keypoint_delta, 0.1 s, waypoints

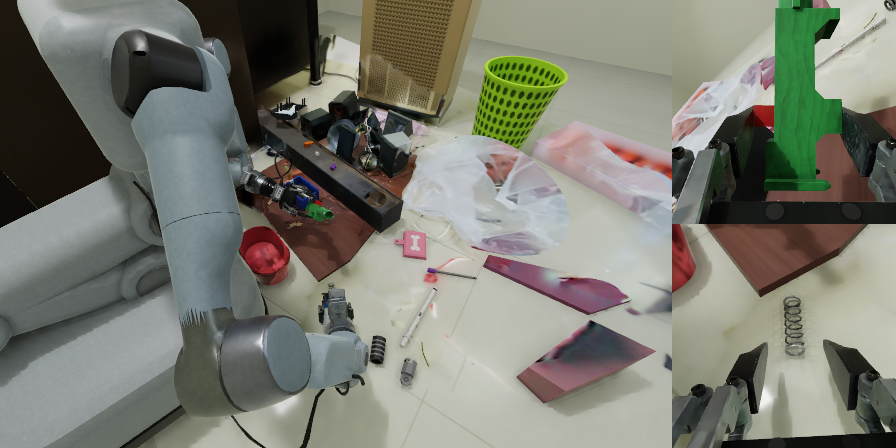R -10 857 480, -8 63 77, 100 0 10, 45. L -67 734 742, 90 16 -40, -40 63 -66, 57. Camera 893, 0 74 68, 100 0 0

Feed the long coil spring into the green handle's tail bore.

R501507503505499500495499499 L500499499516476528484526474
